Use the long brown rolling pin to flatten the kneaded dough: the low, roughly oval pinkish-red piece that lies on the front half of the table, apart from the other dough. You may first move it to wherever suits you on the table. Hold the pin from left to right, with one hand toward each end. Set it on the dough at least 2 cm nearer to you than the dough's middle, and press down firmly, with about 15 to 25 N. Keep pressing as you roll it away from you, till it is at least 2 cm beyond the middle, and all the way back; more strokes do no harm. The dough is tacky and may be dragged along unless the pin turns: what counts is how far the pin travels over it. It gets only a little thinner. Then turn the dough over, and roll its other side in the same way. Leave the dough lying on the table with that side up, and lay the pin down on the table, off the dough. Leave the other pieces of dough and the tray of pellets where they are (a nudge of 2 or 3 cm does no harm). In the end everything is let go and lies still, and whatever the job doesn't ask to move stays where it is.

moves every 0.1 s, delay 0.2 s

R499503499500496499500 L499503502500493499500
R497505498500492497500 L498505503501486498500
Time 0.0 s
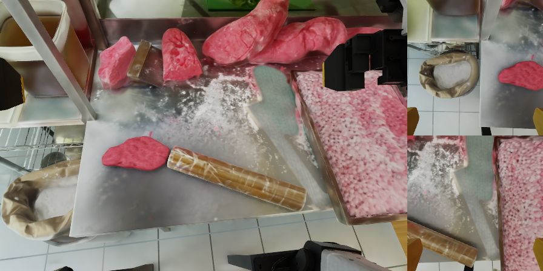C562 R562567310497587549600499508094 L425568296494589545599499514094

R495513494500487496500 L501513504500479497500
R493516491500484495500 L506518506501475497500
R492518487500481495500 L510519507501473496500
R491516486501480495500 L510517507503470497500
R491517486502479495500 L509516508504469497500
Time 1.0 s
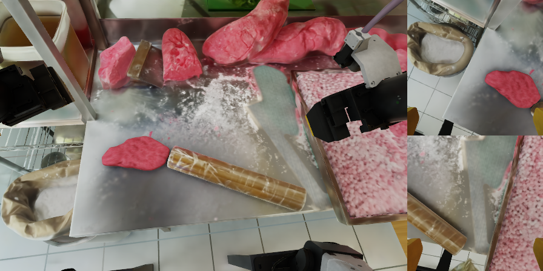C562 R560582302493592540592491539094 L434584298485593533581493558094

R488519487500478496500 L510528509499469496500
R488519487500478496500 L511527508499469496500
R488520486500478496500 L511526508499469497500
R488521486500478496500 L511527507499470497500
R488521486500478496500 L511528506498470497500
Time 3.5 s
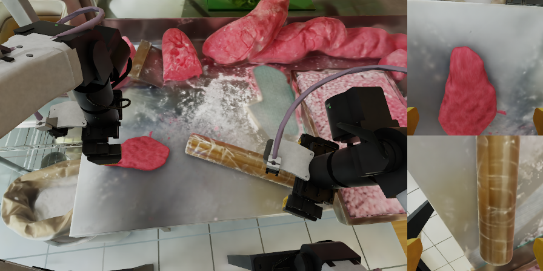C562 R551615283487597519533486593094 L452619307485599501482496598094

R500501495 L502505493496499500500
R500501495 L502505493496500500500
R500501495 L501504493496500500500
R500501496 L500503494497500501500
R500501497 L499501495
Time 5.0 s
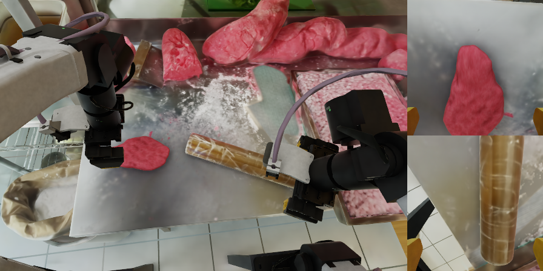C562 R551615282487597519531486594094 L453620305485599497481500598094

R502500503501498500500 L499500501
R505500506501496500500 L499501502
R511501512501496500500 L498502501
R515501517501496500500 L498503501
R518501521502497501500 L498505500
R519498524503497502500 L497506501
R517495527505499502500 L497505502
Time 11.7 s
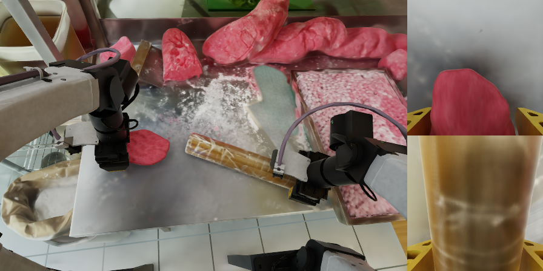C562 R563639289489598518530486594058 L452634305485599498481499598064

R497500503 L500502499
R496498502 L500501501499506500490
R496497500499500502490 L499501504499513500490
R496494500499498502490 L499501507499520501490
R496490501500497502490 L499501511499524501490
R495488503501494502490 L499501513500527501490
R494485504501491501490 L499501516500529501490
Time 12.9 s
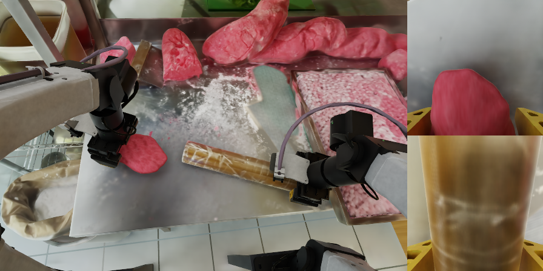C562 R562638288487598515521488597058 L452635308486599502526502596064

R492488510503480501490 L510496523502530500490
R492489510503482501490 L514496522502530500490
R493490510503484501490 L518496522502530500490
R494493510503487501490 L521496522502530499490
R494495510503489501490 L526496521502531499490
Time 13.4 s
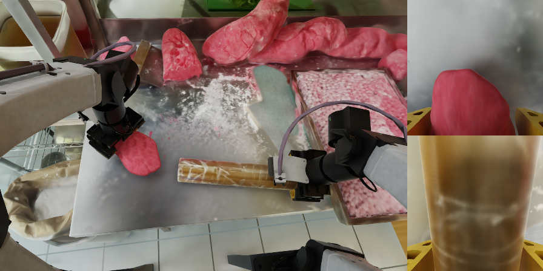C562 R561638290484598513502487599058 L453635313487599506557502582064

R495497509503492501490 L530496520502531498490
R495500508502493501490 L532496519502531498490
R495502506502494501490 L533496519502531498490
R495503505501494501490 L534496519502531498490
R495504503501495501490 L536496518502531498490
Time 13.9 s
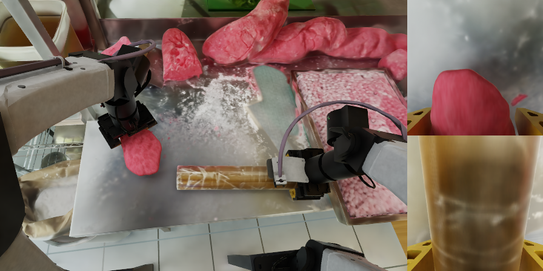C562 R561639290483598512495487599058 L460635318491599509582502558064

R495504503500495501490 L538496517502531498490
R495504503500495501490 L540496516502531499490
R495504503501495501490 L540495515502531499490
R495503504501495501490 L541495513502531498490
R495503503501495501490 L540495512501531498490
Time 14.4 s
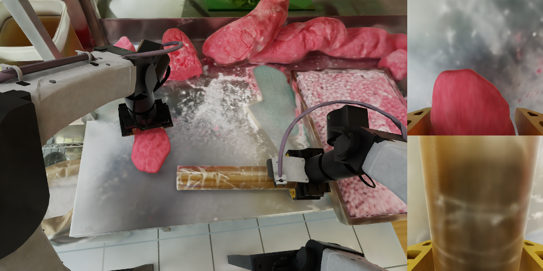C562 R561639291483598512495487599058 L471635322495599512597502525064

R495504503500495501490 L541496510501531498490
R495504503500495501490 L542496509500531499490
R495503503501495501490 L542496505500531499490
R495503503501495501490 L541496503499531500490
R495503503501495501490 L540497500498531500490
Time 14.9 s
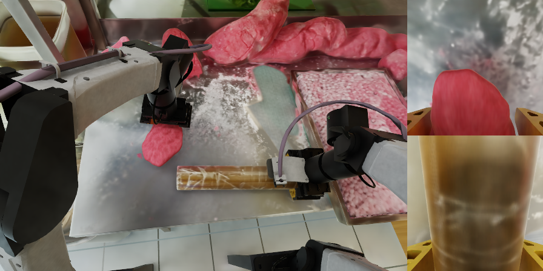C562 R561639291483598512495487599058 L484634327502599515599500489064

R495504503500495501490 L539497499498531500490
R495504503500495501490 L539498498498531500490
R495504503500495501490 L538498496498531500490
R495503503501495501490 L538498496498531500490
R495503503501495501490 L537498495498531500490
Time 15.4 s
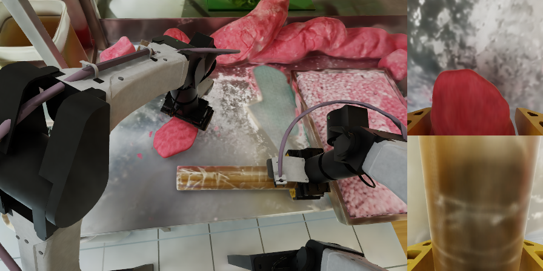C562 R561639291483598512495487599058 L497634329507599513589500455064

R495503503501495501490 L536498494498531500490
R495504503500495501490 L535498492497531500490
R495504503500495501490 L533498491497531500490
R495504503500495501490 L532498490497531500490
R495503503501495501490 L529498489497532500490
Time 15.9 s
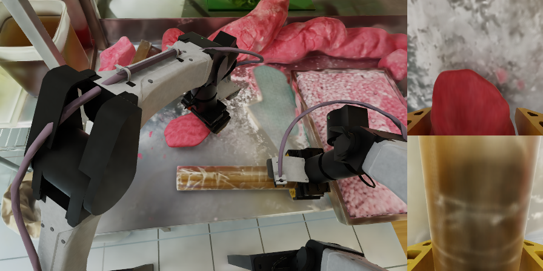C562 R561639291483598512495487599058 L509634330511599510568500427064

R495503503501495501490 L528498489498532500490
R495503503501495501490 L527499488498532500490
R495504503500495501490 L525500487498532500490
R495504503500495501490 L523501487498532500490
R495504503500495501490 L521502487498532500490
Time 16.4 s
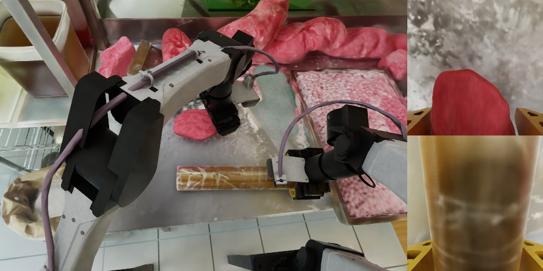C562 R561639291483598512495486599058 L518634329514599506538500407064

R495503503501495501490 L520504489498529500490
R495503503501495501490 L519505490499526499490
R495503503501495501490 L516509491499520499490
R495504503500495501490 L514512492499514499490
R495504502500495501490 L512514492499509499490
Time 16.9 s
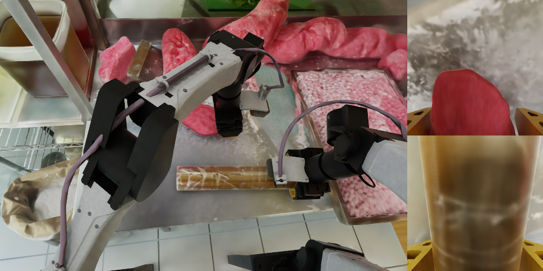C562 R561639291483598512495486599058 L523636329515599502506501400064

R495504502500495501490 L510517493498506499490
R495503503501495501490 L509517492498504499490
R495504502500495501490 L509518491498503499490
R495504502500496501490 L509515492498503499490
R495504502500496501490 L510510494499503499490
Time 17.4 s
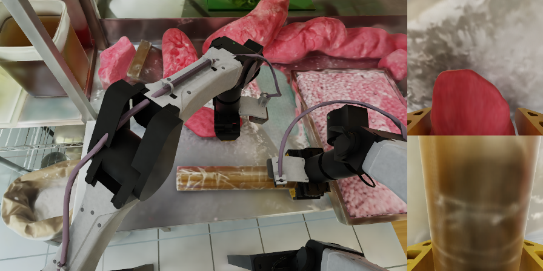C562 R561639291483598512495486599058 L523639327514599499499499400064

R495504502500496501490 L512505495500503498530
R495504502500496501490 L511505495500502498530
R495504502500496501490 L511505495499502499526
R495504502500496501490 L510505494
R495504502500496501490 L509505495
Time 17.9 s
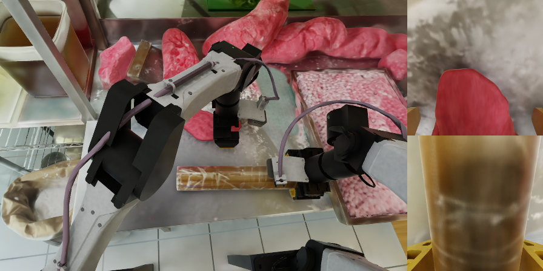C562 R561639291483598512495486599058 L523641327514599498498499400092

R495504502500496501490 L507505496
R495504502500496501490 L504505499
R495504502500496501490 L498499497498500501500
R495504502500496501490 L495491494497500502500
R495504502500496501490 L493477493496500502500
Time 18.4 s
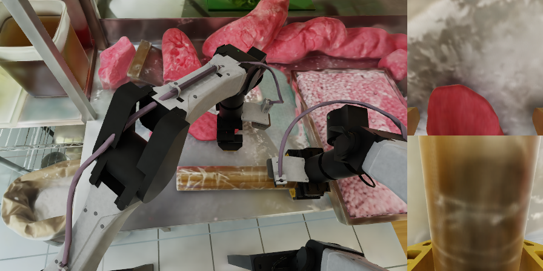C562 R561639291482598512495486599058 L525642325514599497496498400093

R495504502500496501490 L491465490495500503500
R495504502500496501490 L494458495499499501500
R495504502500496501490 L496458498502498499500
R495504502500496501490 L494471496
R495504502500496501490 L489469488503496500500
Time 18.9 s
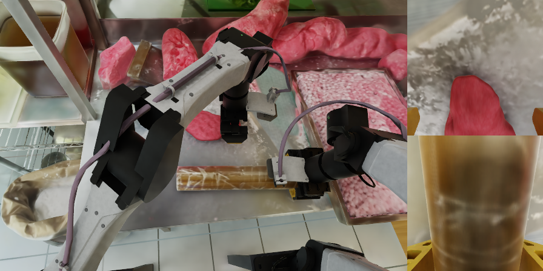C562 R561639291482598512494486599058 L527632327517599500496500400093

R495504502500496501490 L484462481505495498500
R495504502500496501490 L477460471506493499500
R495504502500496501490 L479455471509493497500
R495504502500496501490 L480459473511493497500
R495504502500496501490 L486470485510494497500
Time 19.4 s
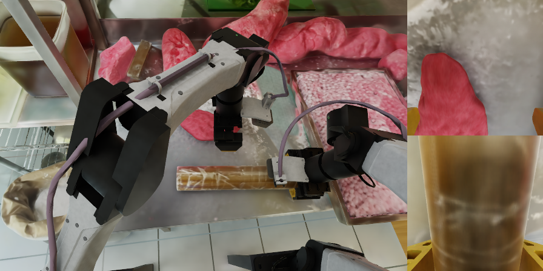C562 R561639291482598512494486599058 L521628318514599496498497400093

R495504502500496501490 L483477484509493499500
R495504502500496501490 L480480481509493499500
R495504502500496501490 L473479472508492500500
R495504502500496501490 L473473470509492499500
R495504502500496501490 L476470472511492498500
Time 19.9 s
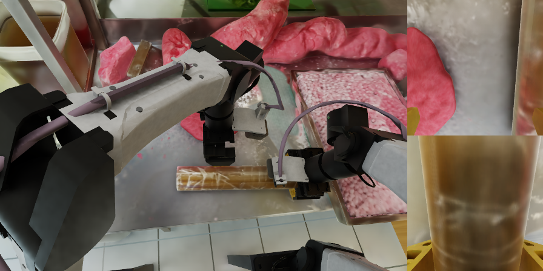C562 R561639291482598512494486599058 L514623307515599501502500400093

R495504502500496501490 L477474475511492498500
R495504502500496501490 L479481477509493499500
R495504502500496501490 L481487482508493499500
R495504502500496501490 L483491486508494499500
R495504502500496501490 L485492489508495499500
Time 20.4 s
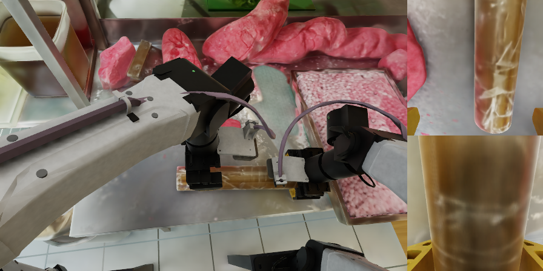C562 R561639291482598512494486599058 L506617294515599506506505400093

R495504502500496501490 L489490494507495499500
R495504502500496501490 L491491497507496498500
R495504502500496501490 L491492497506496499500
R495504502500496501490 L490494495506496499500
R495504502500496501490 L490494495506496499500
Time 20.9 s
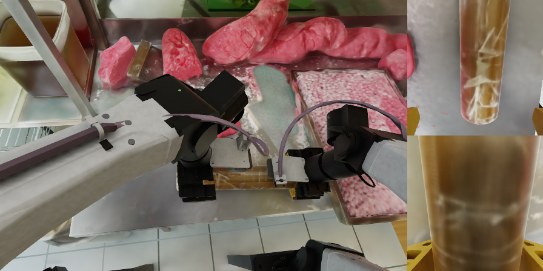C562 R561639291482598513494486599058 L503618289515598508508507401093

R495504502500496501490 L490494495506497499500
R495504502500496501490 L490494496506497499500
R495504502500496501490 L492493498506497499500
R495504502500496501490 L493492500506497499500
R495504502500496501490 L494491502506497499500
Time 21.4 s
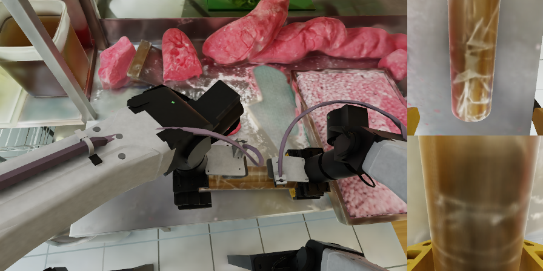C562 R561639291482598513494486599058 L502619286515599508508507401093

R495504502500496501490 L494491502506496499500
R495504502500496501490 L494491502506496500500
R495504502500496501490 L494491502506496500500
R495504502500496501490 L495492502505497499500
R495504502500496501490 L496496502503498499500
R495504502500496501490 L498499501
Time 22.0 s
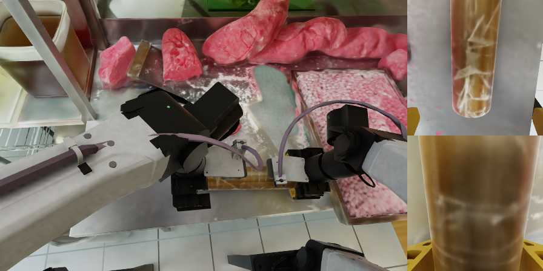C562 R561639291482598513494486599058 L501618286515598512510510401093

R495504502500496501490
R495504502500496501490
R495504502500496501490
R495504502500496501490 L503505505501502499500
R495504502500496501490 L507510510502503498500
R495504502500496501490 L508522513503505498500
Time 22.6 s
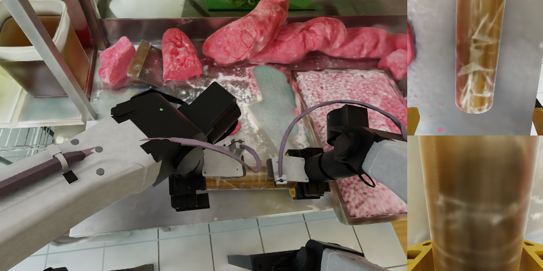C562 R561639291482598513494486599058 L500617286516598514511512401093

R495504502500496501490 L509532515502506498500
R495504502500496501490 L506543512500506500500
R495504502500496501490 L503548510499505501500
R495504502500496501490 L501544505498505501500
R495504502500496501490 L500539503498504501500
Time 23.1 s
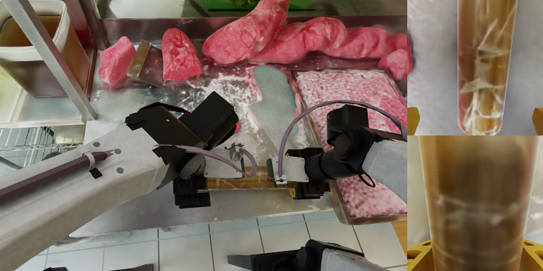C562 R561639291482598513494486599058 L502625289518597516509515402093

R495504502500496501490 L500529502498503501500
R495504502500496501490 L500524501497503501500
R495504502500496501490 L500516501498503500500
R495504502500496501490 L500513501498502500500
R495504502500496501490 L499510500497502501460
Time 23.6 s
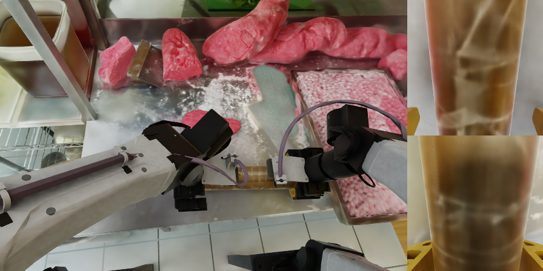C562 R561639291482598513494486599058 L501636289516597515507514401093

R495504502500496501490 L499509500497502501460
R495504502500496501490 L499509500497502501460
R495504502500496501490 L498509500497502501460
R495504502500496501490 L499509500497502501460
R495504502500496501490 L499509500497502501460
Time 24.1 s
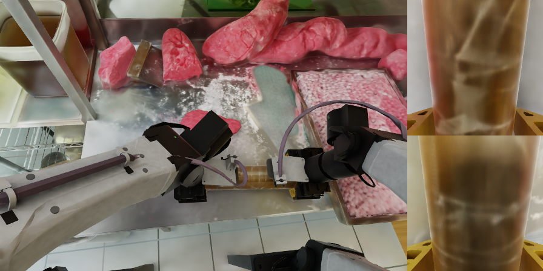C562 R561639291482598513494486599058 L502636289517597516506515401058

R495499501500498501490 L496505501498502502490
R494494499499500502490 L494502502499502503490
R493483503502502502490 L490492506501502504490
R491472509505504502490 L487483510504502504490
R489459521512503502490 L485470518510502504490
R487447532518502501490 L486458526515501503490
R483444543524501502490 L483453533521499502490
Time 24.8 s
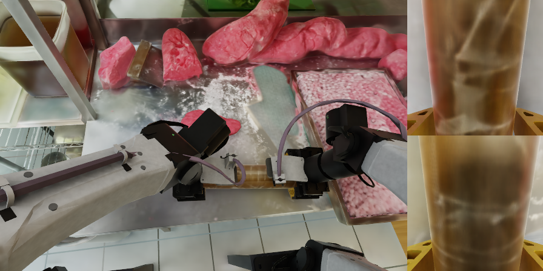C562 R560638291483598514496485599058 L501636290517597516505516401058

R481446549528501503490 L482454538524499502490
R478454552530500503490 L479462539525499503490
R477458556532500503490 L479467543528498502490
R476460560535499503490 L479471546531498501490
R475461560536499503490 L479472546532498501490
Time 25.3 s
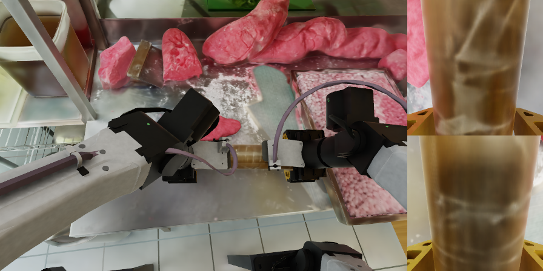C562 R555627302482593533496466594058 L495625300517592535505535406058

R475461558537499504490 L479471547532499502490
R474459559538499504490 L479468548533499502490
R473455561540499505490 L478465549535498502490
R472453562541498505490 L477463549536497502490
R472455558540498505490 L477464546535496502490
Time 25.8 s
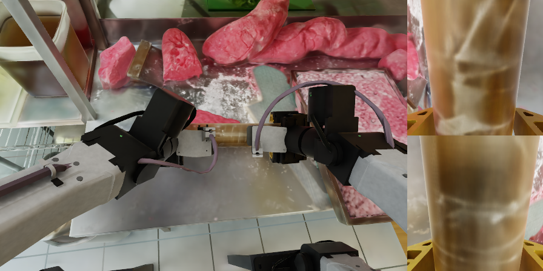C562 R547624315481580556495442581058 L488623313516579559506559419058

R474456554539498505490 L478464543534496502490
R479462543536498505490 L483471534531496502490
R485468534533499504490 L487478527528496501490
R492479521527500502490 L493489516522497501490
R495485512523501501490 L495496509518497501490
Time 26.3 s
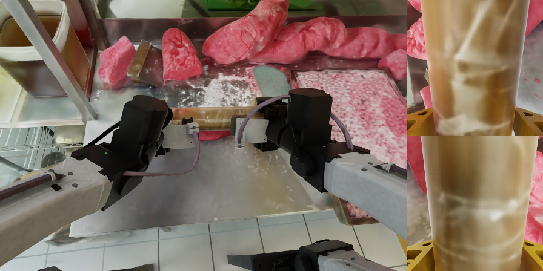C562 R538624327475563574495423564058 L479622322512561578507578438058

R497488507518501501490 L496498504514498502490
R499491505515501499490 L496500501511497504490
R500492504512501499490 L494500500508497504490
R501497501509501498490 L493506497505496505490
R501502497505501497490 L491511494502496505490
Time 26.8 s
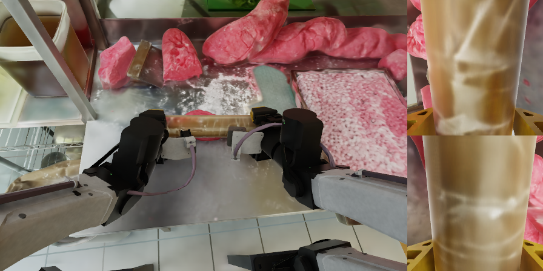C562 R537631325473556579496418557058 L479629320512554583505583445058

R502508494502501497490 L491516491499497506490
R502514491500501497490 L489521488497496507490
R503518488498501496490 L488526486495496508490
R503516489497501496490 L488524487494496508490
R503516489496501496490 L488524487494496508490
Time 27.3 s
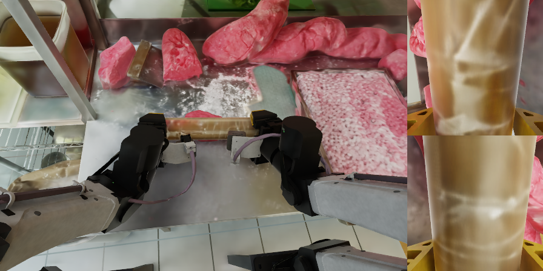C562 R537632323473553581496416554058 L479630319512551585505585448058

R504518488495501496490 L487526486493496509490
R504520486495501495490 L486527485492496509490
R504521485494501495490 L486528484492497509490
R504523484493501495490 L486530483491497510490
R504525483491501495490 L485532482490497510490
